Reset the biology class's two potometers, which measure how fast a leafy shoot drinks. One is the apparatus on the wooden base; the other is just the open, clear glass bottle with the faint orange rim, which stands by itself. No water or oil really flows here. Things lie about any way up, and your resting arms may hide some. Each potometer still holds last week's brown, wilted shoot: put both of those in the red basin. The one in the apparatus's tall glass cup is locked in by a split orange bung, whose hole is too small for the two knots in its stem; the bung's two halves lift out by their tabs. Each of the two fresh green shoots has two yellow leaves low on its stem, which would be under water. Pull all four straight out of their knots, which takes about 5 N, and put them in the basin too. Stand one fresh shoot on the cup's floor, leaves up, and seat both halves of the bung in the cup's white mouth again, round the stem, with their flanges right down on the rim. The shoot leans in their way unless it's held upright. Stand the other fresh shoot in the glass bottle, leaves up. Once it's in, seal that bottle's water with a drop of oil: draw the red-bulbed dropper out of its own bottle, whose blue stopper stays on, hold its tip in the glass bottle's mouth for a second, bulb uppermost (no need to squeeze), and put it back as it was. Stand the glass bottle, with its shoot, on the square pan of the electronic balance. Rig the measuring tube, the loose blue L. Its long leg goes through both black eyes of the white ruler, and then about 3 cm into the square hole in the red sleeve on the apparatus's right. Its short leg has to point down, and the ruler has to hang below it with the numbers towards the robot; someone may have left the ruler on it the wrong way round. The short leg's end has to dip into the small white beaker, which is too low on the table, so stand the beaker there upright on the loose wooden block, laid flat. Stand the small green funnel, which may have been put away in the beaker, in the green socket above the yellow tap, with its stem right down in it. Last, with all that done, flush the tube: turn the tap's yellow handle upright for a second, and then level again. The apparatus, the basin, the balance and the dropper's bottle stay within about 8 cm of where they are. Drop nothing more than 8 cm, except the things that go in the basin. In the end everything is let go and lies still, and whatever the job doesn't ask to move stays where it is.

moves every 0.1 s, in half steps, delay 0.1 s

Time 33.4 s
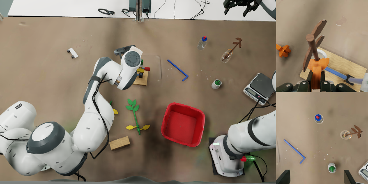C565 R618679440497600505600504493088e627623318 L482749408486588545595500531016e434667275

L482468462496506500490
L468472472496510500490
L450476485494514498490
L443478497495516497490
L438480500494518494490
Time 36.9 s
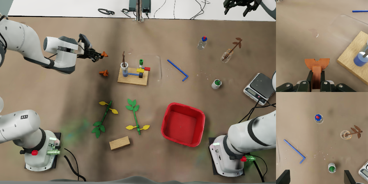C565 R618679440497600505600504493088e627623318 L442760436565570530552488415016e364633350

L559534593516518489490
L545526579513514491490
L545530581514514490490
L547534585516514489490
L543526578514512490490
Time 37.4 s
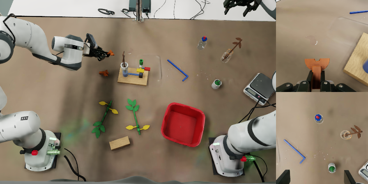C565 R618679440497600505600504493088e627623318 L451768445571565527542492410016e363644362

L546530580514514490490
L546532580514514490490
L534520569511510490490
L532522565511510490490
L528522563511510490490
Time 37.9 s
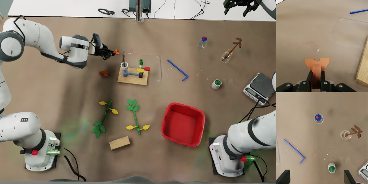C565 R618679440497600505600504493088e627623318 L459775452575562525534496406016e365655371

L524516558511508490490
L515518550508506491490
L508518543507504493490
L504516538506502494490
L501512536505502496490
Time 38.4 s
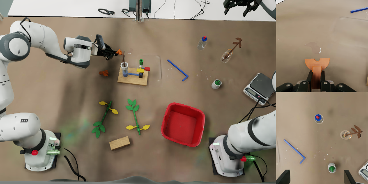C565 R618679440497600505600504493088e627623318 L463781456577559524531498405016e366662375

L501510536505502496490
L499504535505502496490
L498504532505502496490
L497504531
L495504530
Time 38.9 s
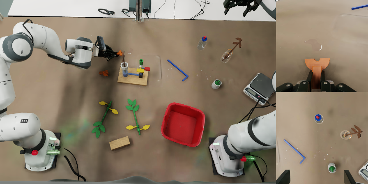C565 R618679440497600505600504493088e627623318 L464785457578558524530499405016e366666377

L495498530
L495496530
L493496529
L494496527
L494496527
L494496527
L494496527
L494496527
L494496525
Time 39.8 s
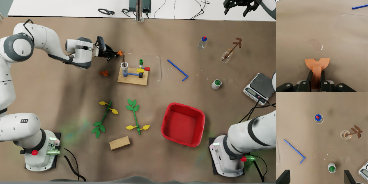C565 R618679440497600505600504493088e627623318 L464785458578558524530499405016e366667377

L496496517
L499496509
hold
hold
L501498498
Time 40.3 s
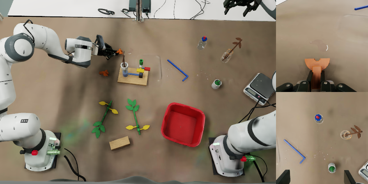C565 R618679440497600505600504493088e627623318 L463785461579557525529501404016e366668378

hold
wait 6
L501498498498500499518
L499498497500500500518
L498498499500500500517
L498498499500500500509
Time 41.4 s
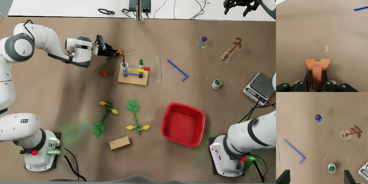C565 R618679440497600505600504493088e627623318 L463785461579556524530500404028e366668378

hold
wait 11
L491482496
L483468494
L476448489499498502500
L470432481
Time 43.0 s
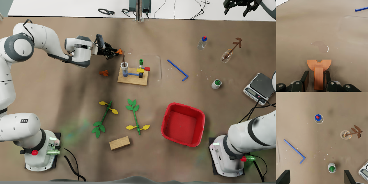C565 R618679440497600505600504493088e627623318 L463784461579556525530500405033e366668378

L471410464494498506500
L473392449493496507500
L486376434489494514500
L493368422486492517500
L497366412483488522500
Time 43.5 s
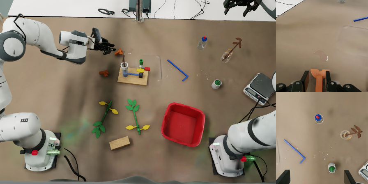C565 R618679440497600505600504493088e627623318 L460767459577559526533497406033e366653369

L497370408483486527500
L496376407483484530500
L490382408484480532500
L489392410485478531500
L491402411486478529500
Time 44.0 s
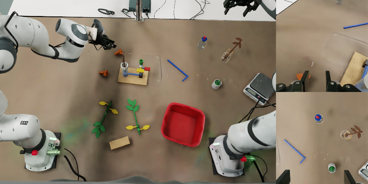C565 R618679440497600505600504493088e627623318 L463743446566571524542491410033e373632348

L492414409484478528500
L493424410484478528500
L495432409484478528500
L498438406485476526500
L502450404484474528500
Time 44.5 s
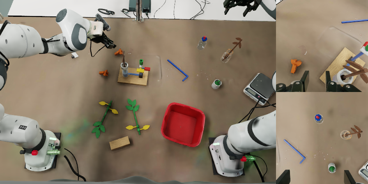C565 R618679440497600505600504493088e627623318 L465727432549584524556491417033e377622327

L505460403486474529500
L504474427490482522500
L506488435493484519500
L507500441494484517500
L511506443494486517500
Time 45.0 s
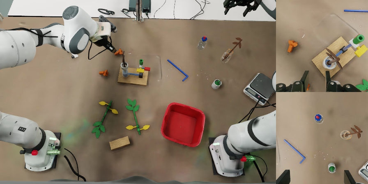C565 R618679440497600505600504493088e627623318 L465720419533592522568493427033e376619315

L515504448496490514500
L516502456497492512500
L515502465498494511500
L515500469499496509500
L517500473500498507500
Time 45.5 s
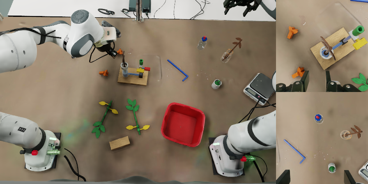C565 R618679440497600505600504493088e627623318 L465722410521596520576497435033e377619312

L518498476500500507500
L520498477498500506500
L521496478
L521494485
L521492490
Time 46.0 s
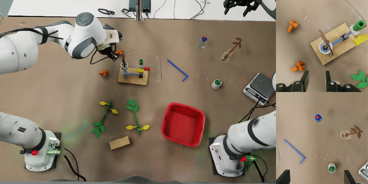C565 R618679440497600505600504493088e627623318 L465723406516597519579499438033e377619312

L520492494
L520492494
L520492494
L520492494
L520492494
L518492495
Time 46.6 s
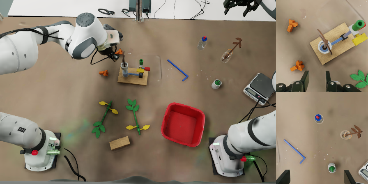C565 R618679440497600505600504493088e627623318 L466723406516597519579499438033e377619311

L511496498
L504498500
hold
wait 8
L506504509500490500506
L515504514500480500506
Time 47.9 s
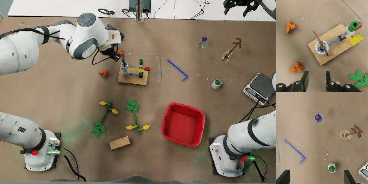C565 R618679440497600505600504493088e627623318 L468722405517597520578500437034e377619312

L525506521500468500505
L536508525498458499500
L542510527498452496500
L545512529496450495500
L547514530497450493500
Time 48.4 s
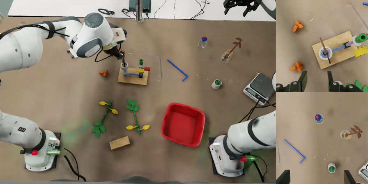C565 R618679440497600505600504493088e627623318 L470722409511596524589501454039e379620316

L550514530497450493500
L548524526499456494500
L544534524499464494500
L536536518499472494500
L526538515498480496500
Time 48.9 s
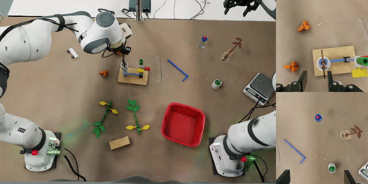C565 R618679440497600505600504493088e627623318 L476724414506596527598500479039e382623325

L521534511498488496500
L519530507499492497500
L517528506
L517526504
L518526505
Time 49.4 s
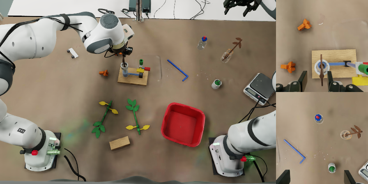C565 R618679440497600505600504493088e627623318 L477729416505596527599499484039e383625330

L518524505
L519520503
L521516501
L521512501
L521510501502498494500
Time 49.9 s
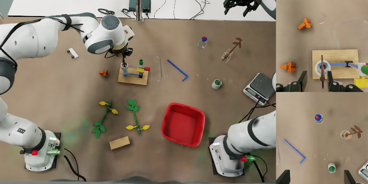C565 R618679440497600505600504493088e627623318 L477731416504596526599500485039e384625332

L521508501502498494500
L516508501
L513506501
L513506501
L512506500
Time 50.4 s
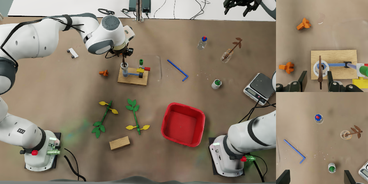C565 R618679440497600505600504493088e627623318 L478731417505596526599499485039e384626332

L510506499
L508506498
L507504500
L507504500
L507504500
L507504500
L507504500
L506504499
L503504499
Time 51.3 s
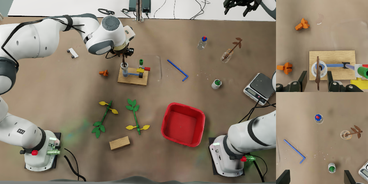C565 R618679440497600505600504493088e627623318 L479732417506596527599498485039e385626332

hold
hold
L500500500500500500460
L500500500500500500460
L500500500500500500463
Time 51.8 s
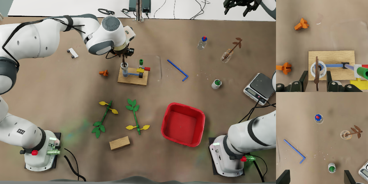C565 R618679440497600505600504493088e627623318 L479732417506596527599498486032e385626333

L500500500500500500472
L500500500500500500482
L500500500500500500491
L500500500500500500492
L501500498500500500492
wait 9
L497474501
L496448500498500503491
L496414500
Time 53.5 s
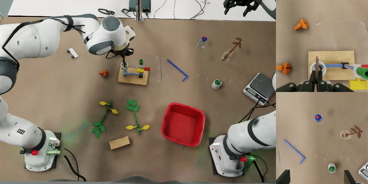C565 R618679440497600505600504493088e627623318 L480731417507596527599497486008e385626332

L490386494
L489376488497502505491
L488374485498504503491
L491398480496506502491
L495422475493506503491
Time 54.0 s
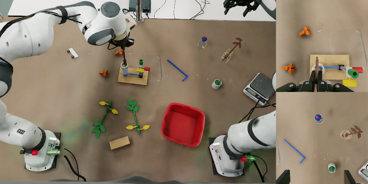C565 R618679440497600505600504493088e627623318 L480715419506596528599498488008e384624328

L506460461488504500491
L520486451482504498491
L537508436477504495491
L551518428475504491491
L552520434475504491491
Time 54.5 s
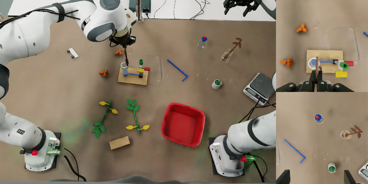C565 R618679440497600505600504493088e627623318 L484707413508597524599494489008e384623326

L557524434473502490491
L562524433472500489491
L567524429471500486491
L552516445478500490491
L555516445478498490491
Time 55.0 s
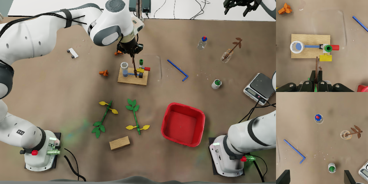C565 R618679440497600505600504493088e627623318 L494712402515598511598486490008e386625329

L559516441476498489491
L569518433474498485491
L555514447479498489491
L558514447477498488491
L563514443475498487491
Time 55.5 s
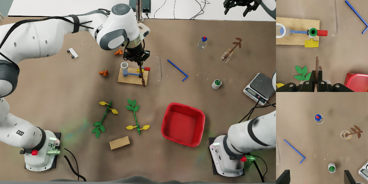C565 R618679440497600505600504493088e627623318 L504717392520598499598480493008e389627332

L573518435474498485491
L559512450480498487491
L562514447477498488491
L565512444475498487491
L574514436474498485491
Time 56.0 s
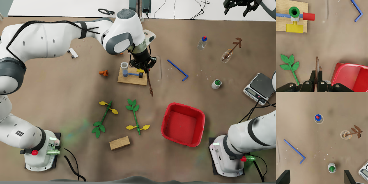C565 R618679440497600505600504493088e627623318 L513721383526596488596473497008e392630336

L560508451479498489491
L562510447477498488491
L566510445475498487491
L574512436474498485491
L560506451479498489491
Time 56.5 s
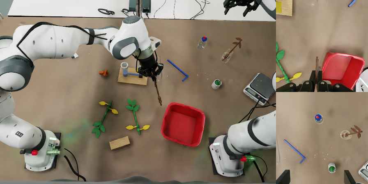C565 R618679440497600505600504493088e627623318 L524725373532592477595468502008e396634340

L562508447477498488491
L566508445475498487491
L573510438472498484492
L560504451477498488491
L563506450477498488491
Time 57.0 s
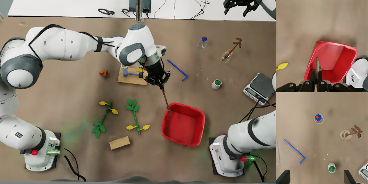C565 R618679440497600505600504493088e627623318 L533729364537587467593464507008e400639344

L567504448474498488491
L577506440473498487491
L562500452479498489491
L565504451477498488492
L568506449474498488491
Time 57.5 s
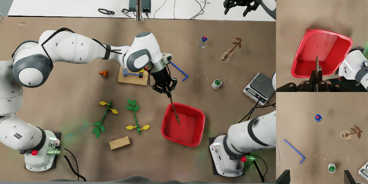C565 R618679440497600505600504493088e627623318 L543734354541581457591461513008e406646348

L574508443471498486491
L570526447473498487491
L561536456477498488491
L551538469481500488491
L542526479486500489491
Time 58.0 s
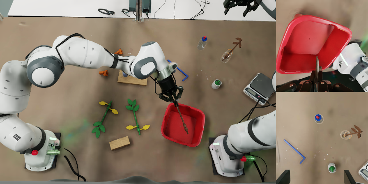C565 R618679440497600505600504493088e627623318 L553742344544573448589460520008e413656351

L531518489490502489491
L524510496495502490491
L517504499497502491491
L513500501498502489491
L512500503499504490491
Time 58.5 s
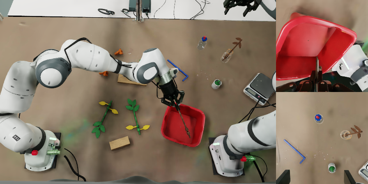C565 R618679440497600505600504493088e627623318 L556749341545570445589460523008e416662353

L511500502498504492491
L511500502498504492492
L511502502498502492492
L511496502498502492491
L511492502501502491492
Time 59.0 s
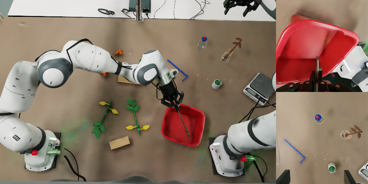C565 R618679440497600505600504493088e627623318 L556753341546569444589460523008e417664354

L511486502501504491492
L511484502501504491491
L509482501500504493491
L508484503500504493492
L508484503500502493492
L508484503500502493491
L508484503500502493491
L508484503500504493492
L508484503500504493491
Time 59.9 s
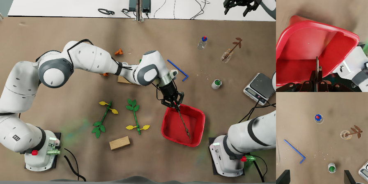C565 R618679440497600505600504493088e627623318 L556754341546569445588459523008e417665354

L506486502499502494492
L504488500
L504488500
L504488500
L504488500
L504488500
L504488500
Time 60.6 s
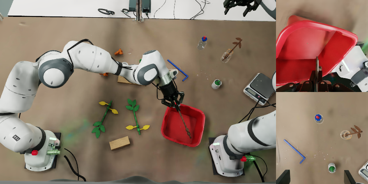C565 R618679440497600505600504493088e627623318 L557753342547569444588459523008e417665354

L503490499
L500494500
L498496499
hold
hold
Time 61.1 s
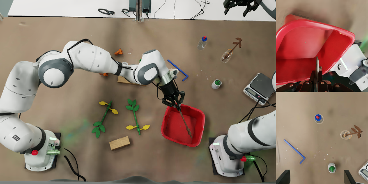C565 R618679440497600505600504493088e627623318 L558752342548568444587457523008e417665354

hold
hold
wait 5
R517524499500494500474 L496498500500502500540
R535548497498488499474 L497498501500502500540
R537550498498488499478 L497500501500500500540
